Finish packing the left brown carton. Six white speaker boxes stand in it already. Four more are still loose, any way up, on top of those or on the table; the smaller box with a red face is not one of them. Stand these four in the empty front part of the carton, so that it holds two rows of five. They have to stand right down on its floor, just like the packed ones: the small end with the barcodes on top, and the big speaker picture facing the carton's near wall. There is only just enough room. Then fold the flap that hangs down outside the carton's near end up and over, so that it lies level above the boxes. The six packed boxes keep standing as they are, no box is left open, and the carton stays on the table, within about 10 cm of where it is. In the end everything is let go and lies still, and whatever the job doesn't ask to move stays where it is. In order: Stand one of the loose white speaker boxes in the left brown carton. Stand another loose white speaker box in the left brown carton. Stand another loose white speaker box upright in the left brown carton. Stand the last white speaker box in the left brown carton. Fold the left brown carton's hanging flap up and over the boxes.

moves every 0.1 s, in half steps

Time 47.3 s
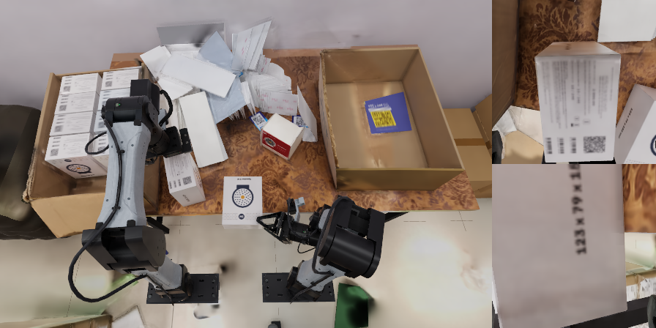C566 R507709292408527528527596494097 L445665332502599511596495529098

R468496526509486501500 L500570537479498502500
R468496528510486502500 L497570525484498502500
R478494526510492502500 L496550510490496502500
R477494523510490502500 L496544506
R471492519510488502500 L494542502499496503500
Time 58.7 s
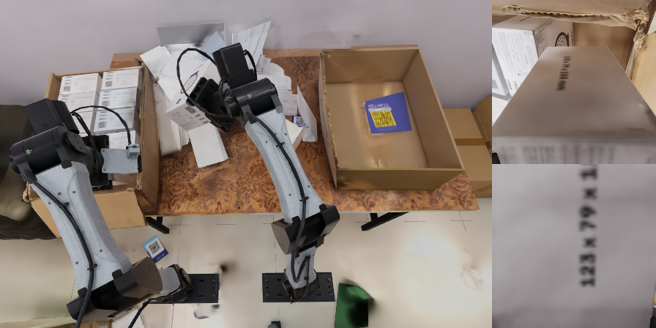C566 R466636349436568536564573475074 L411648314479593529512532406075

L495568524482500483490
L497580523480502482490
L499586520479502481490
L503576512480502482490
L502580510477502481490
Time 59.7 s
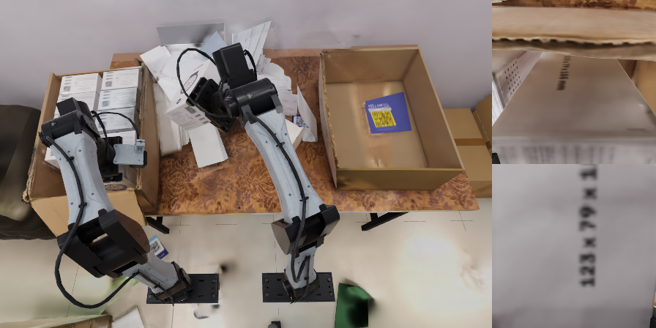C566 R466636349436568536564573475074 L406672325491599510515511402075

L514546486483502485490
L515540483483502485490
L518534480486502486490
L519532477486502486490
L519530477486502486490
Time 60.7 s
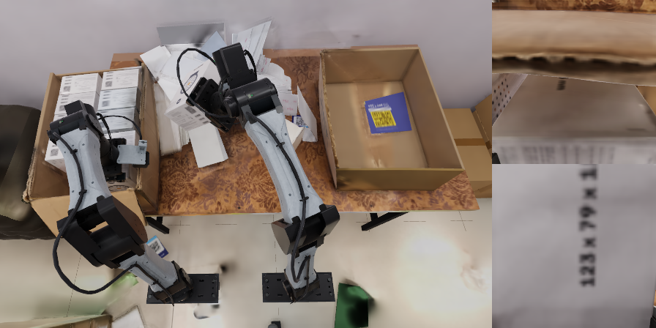C566 R466636349436568536564573475074 L405679327494600506515507401075

L520514475488502488490
L520514475488502488490
L520514475488502488490
L520514475489500489490
L516512476490500491490
L512508482491500495490
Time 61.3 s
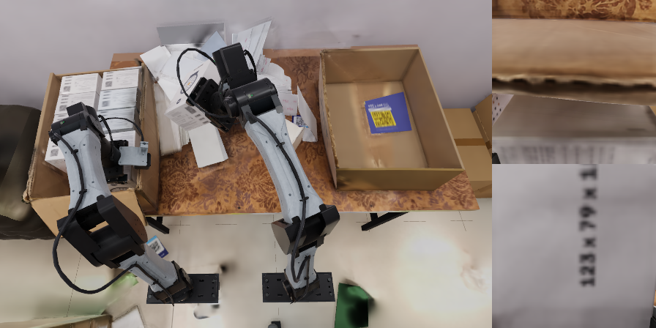C566 R466636349436568536564573475074 L407681326497600504515504401075

L509504485492500497490
L509504485492500497490
L507504484492500497490
L507504484494500496490
L507504486494500496490
L507504486494500496490
L507504486494500496490
L507504486494500496490
L507504486494500496490
L507504486494500496490
L507504486494500496514
L508504488494500496511
L508504488494500496509
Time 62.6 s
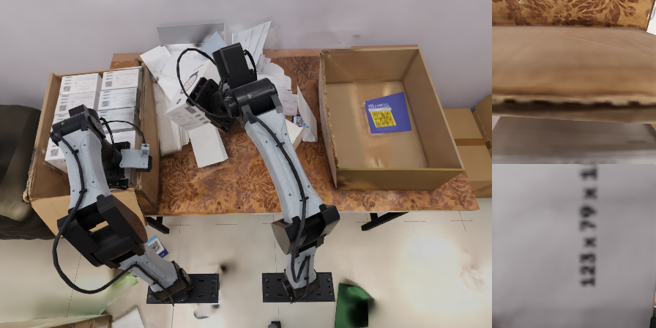C566 R466636349436568536564573475074 L409682322500600499515499401085

L497496508
L489494520509500505500
L489494520509500505500
L491464519511500506500
L490432517514500507500
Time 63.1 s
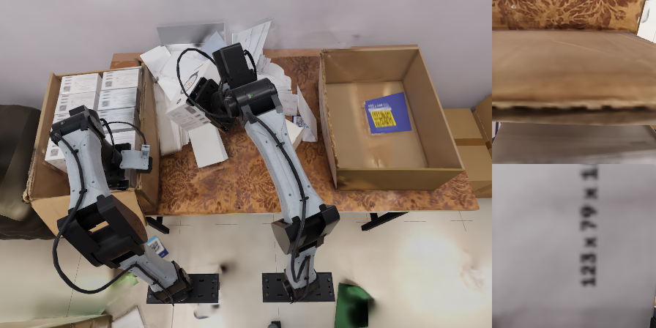C566 R466636349436568536564573475074 L409680322501600498514498401085

L494412518524498501500
L503408512532498493500
L518418508541498485500
L524416510551498481500
L533416523561498481500
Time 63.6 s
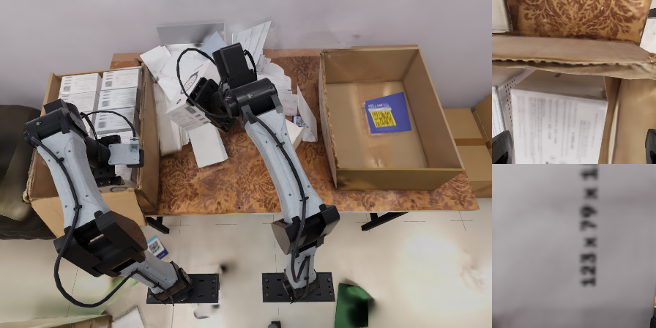C566 R466636349436568536564573475074 L412666321508599514518512402085

L541426531563498480500
L542440543566498481514
L537442554570496482514
L535444559572494481508
L533442564575494482500
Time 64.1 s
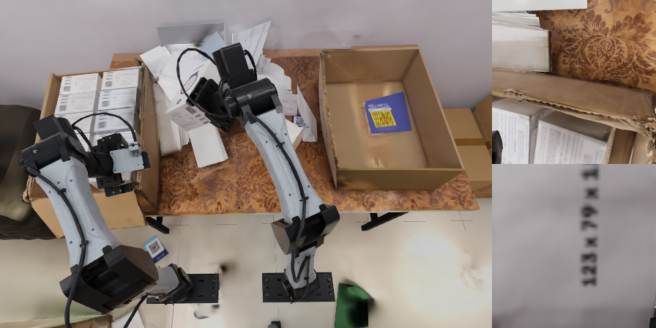C566 R466636349436568536564573475074 L423660321523588541525535410098

L534444566575494482500
L535444568575494482500
L531444569576494479500
L531444569576496479500
L532444567578498479500
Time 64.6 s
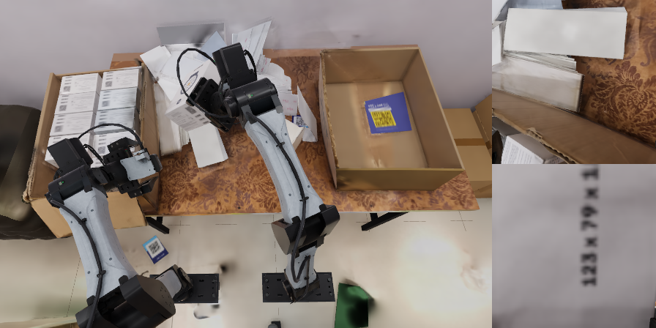C566 R466636349436568536564573475074 L432661325534568566539553425098

L533442564578500479500
L535438559580502478500
L535432553580504478500
L533424543580506478500
L532414535580508480500
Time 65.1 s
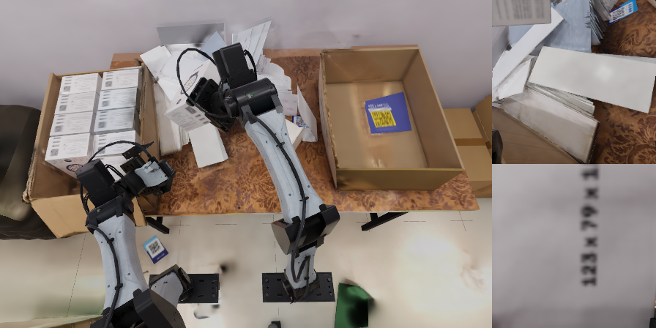C566 R466636349436568536564573475074 L440666330543538582554561443098

L531398522581508482500
L529390512580508484500
L526390505572508492500
L526380489574508491500
L527376476577508488500
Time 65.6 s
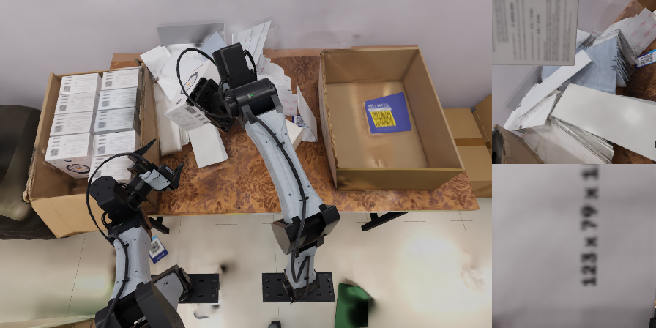C566 R466636349436568536564573475074 L444661331547509588565565459098

L519390479565506495500
L517406482552506500500
L513416484544504506500
L512430486534502510500
L509446490528502510500
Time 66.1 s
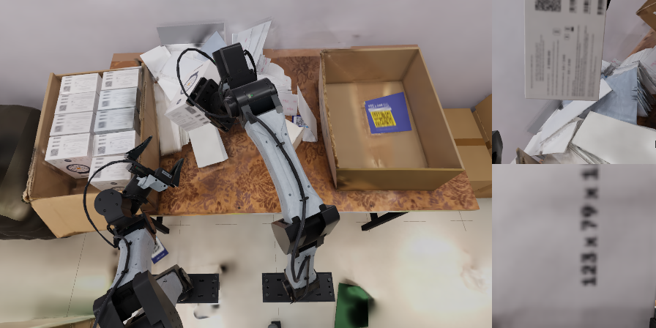C566 R466636349436568536564573475074 L445654330549492587567567468098

L507456491524500510500
L507460491524500510500
L506464493521500509500
L504470494516500508500
L502476495514500507500
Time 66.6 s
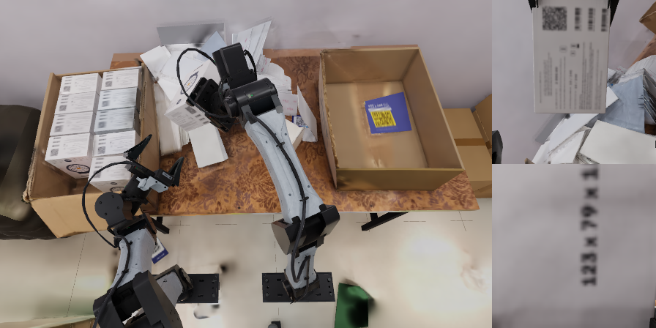C566 R466636349436568536564573475074 L446650329550488586566570472098

L500484496509498507500
L501488497506498504500
L499494498
L499494498
L500494500
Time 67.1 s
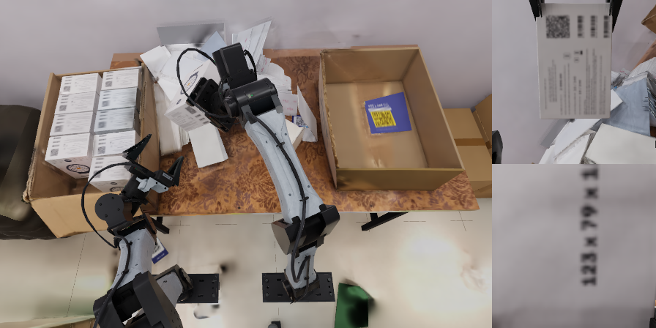C566 R466636349436568536564573475074 L447649329550486586565572474098

hold
hold
L496502502
L496502502
hold
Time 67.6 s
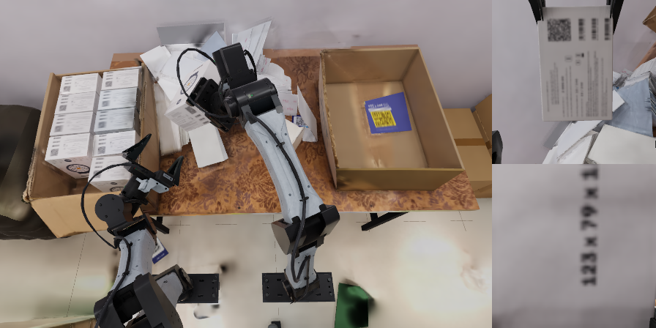C566 R466636349436568536564573475074 L447648328550486586564572475098

hold
hold
hold
hold
hold
L511496528498498501500
